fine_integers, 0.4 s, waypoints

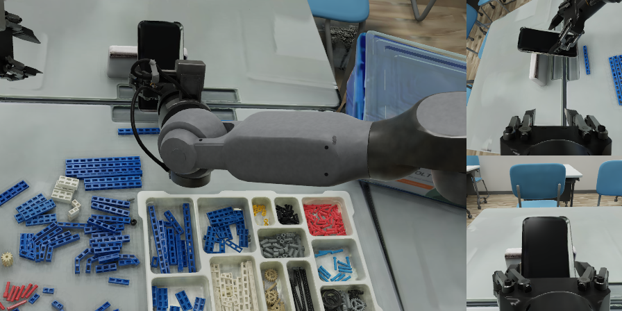R 741 44 97, 89 3 -45, 3 -100 0, 83. L 688 254 164, 48 -48 -73, -86 -8 -51, 47. Camera 9 196 864, 55 -27 -79, -15 -96 22
74123,4446,9690,-26513,-421,-16427,8298,68768,25436,16389,-19889,21174,-11376,4677

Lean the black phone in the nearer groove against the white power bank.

74550,6050,9543,-26122,-397,-17124,4203,67478,27147,17224,-20009,21171,-11514,4770
